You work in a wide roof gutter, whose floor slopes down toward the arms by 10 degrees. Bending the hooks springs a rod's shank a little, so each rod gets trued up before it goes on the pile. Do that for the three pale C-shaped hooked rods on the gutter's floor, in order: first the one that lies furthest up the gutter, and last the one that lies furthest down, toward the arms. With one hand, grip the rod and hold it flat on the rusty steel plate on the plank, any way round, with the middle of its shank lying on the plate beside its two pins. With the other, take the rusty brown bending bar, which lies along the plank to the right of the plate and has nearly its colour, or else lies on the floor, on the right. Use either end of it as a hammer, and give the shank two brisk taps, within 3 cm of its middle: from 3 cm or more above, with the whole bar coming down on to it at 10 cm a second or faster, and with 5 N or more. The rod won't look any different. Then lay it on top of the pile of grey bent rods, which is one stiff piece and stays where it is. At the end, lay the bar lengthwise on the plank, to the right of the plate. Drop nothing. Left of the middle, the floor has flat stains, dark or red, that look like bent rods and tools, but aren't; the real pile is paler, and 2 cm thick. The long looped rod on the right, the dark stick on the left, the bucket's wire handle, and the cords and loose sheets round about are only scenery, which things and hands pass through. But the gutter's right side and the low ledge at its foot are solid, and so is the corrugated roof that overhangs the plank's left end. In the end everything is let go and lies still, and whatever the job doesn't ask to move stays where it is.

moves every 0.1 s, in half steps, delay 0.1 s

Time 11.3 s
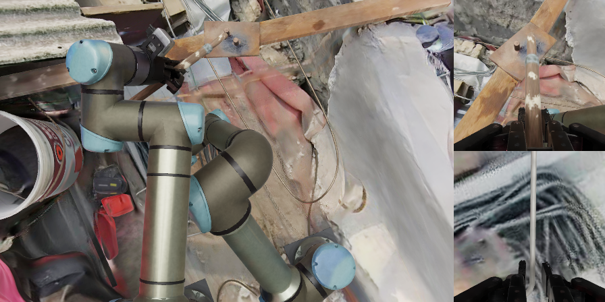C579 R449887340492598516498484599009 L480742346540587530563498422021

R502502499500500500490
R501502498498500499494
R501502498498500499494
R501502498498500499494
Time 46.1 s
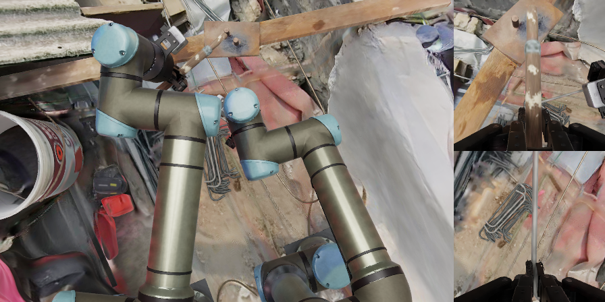C579 R517806319504600507563492578006 L479749345526595520563499423021

R473640452504540509494
R475640452502540509494
R476640450501540511494
R476640450501540511494
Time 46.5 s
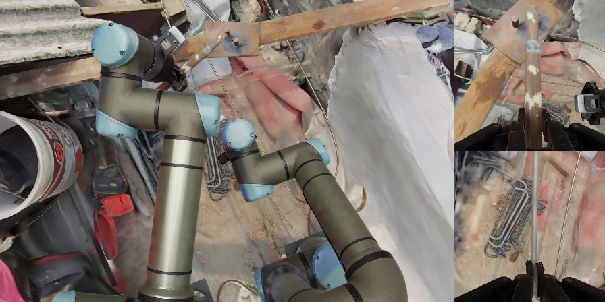C579 R513831311500600508581495559006 L479749345526595520563499423021

R474642450501540511494
R474642450499540510494
R476642450499540510494
R478636457500536508494
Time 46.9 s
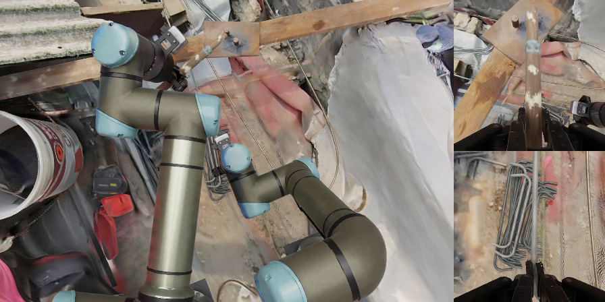C579 R509856303496599510593500537006 L479749345526595520563499423021

R481632464500532508494
R485616478498520506494
R489604487499512504494
R490584497
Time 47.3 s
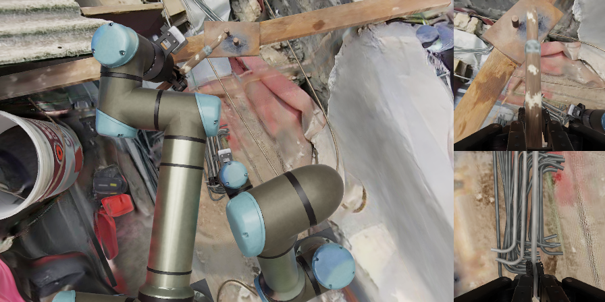C579 R506878298493599510597504522006 L479749345526595520563499423021

R491574502
R495552503
R498538501
R498516499
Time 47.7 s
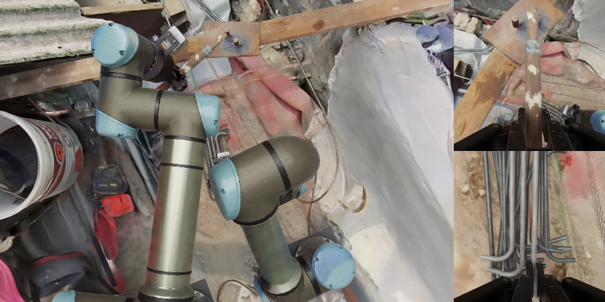C579 R505889299493599510598504521006 L479749345526595520563499423021

R498506499
hold
hold
R500500500500500500518
